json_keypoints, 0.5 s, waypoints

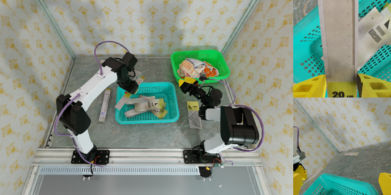R 366 -207 210, 72 69 13, 61 -53 -59, 93. L 329 84 177, 17 -18 -97, -56 -82 6, 34. Camera -112 3 855, 50 -1 -87, 0 -100 0
{"right": {"points": [279.9, -289.4, 194.7, 331.4, -177.3, 243.3, 400.3, -236.8, 176.5]}, "left": {"points": [308.4, 106.7, 292.9, 313.8, 62.1, 178.4, 344.4, 106.9, 175.3]}}

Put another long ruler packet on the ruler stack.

{"right": {"points": [273.7, -281.8, 193.0, 335.9, -183.8, 257.0, 389.6, -223.3, 166.4]}, "left": {"points": [302.9, 162.3, 285.0, 319.7, 128.6, 168.5, 335.5, 174.6, 167.6]}}
